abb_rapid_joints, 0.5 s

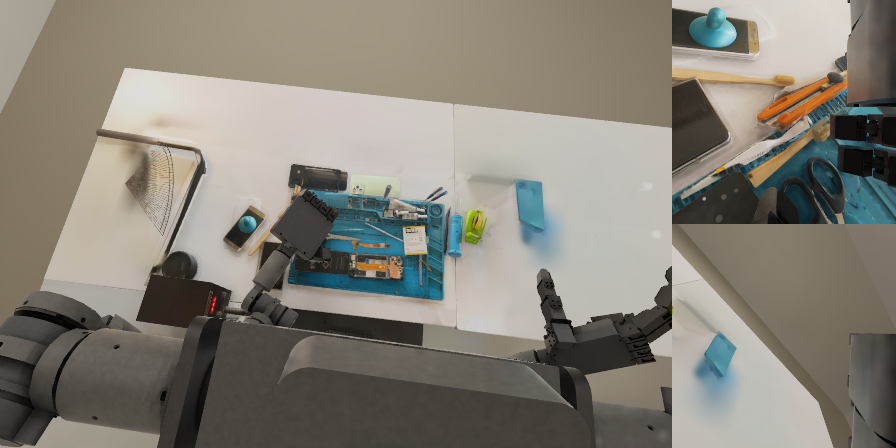R joints 84 -87 28 43 -92 -142 -1, 250 -449 307, 93 1 -37, -2 100 -2, 162, tips -100 4 163, -213 -171 120, -193 -197 119, -51 -80 42, -35 -102 40. L joints -64 -111 -81 69 -144 -31 21, 353 170 45, 5 33 -94, 97 22 12, 57, tips -107 49 146, -129 111 145, -103 127 147, -47 84 40, -29 104 40. Camera 87 50 1035, 29 4 -96, 14 -99 0
T_ROB_R: MoveAbsJ [83.9,-86.6,28.2,43.0,-92.5,-141.8,-0.5], vmax, fine, tool0;
T_ROB_R: g_MoveTo 162.0;
T_ROB_R: Set_thumb [-100.5,4.0,163.2];
T_ROB_R: Set_index [-212.7,-170.8,119.5];
T_ROB_R: Set_middle [-192.7,-197.4,119.1];
T_ROB_R: Set_ring [-51.5,-80.1,41.8];
T_ROB_R: Set_little [-35.2,-101.5,40.1];
T_ROB_L: MoveAbsJ [-63.8,-111.0,-81.4,68.8,-143.7,-31.3,21.3], vmax, fine, tool0;
T_ROB_L: g_MoveTo 57.2;
T_ROB_L: Set_thumb [-107.3,49.0,146.5];
T_ROB_L: Set_index [-128.8,110.9,144.9];
T_ROB_L: Set_middle [-103.2,126.7,147.2];
T_ROB_L: Set_ring [-46.9,83.7,39.9];
T_ROB_L: Set_little [-28.9,103.8,40.0];

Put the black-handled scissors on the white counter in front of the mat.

T_ROB_R: Set_thumb [-100.5,3.8,163.2];
T_ROB_R: Set_index [-212.5,-170.6,119.7];
T_ROB_R: Set_middle [-192.0,-196.9,119.8];
T_ROB_R: Set_ring [-51.8,-80.3,41.0];
T_ROB_R: Set_little [-35.2,-101.5,40.0];
T_ROB_L: MoveAbsJ [-66.5,-104.3,-78.6,67.4,-143.6,-32.3,13.1], vmax, fine, tool0;
T_ROB_L: g_MoveTo 73.4;
T_ROB_L: Set_thumb [-107.0,44.0,149.3];
T_ROB_L: Set_index [-139.1,122.3,146.5];
T_ROB_L: Set_middle [-116.0,141.6,148.3];
T_ROB_L: Set_ring [-47.0,83.8,39.7];
T_ROB_L: Set_little [-28.9,103.8,40.1];
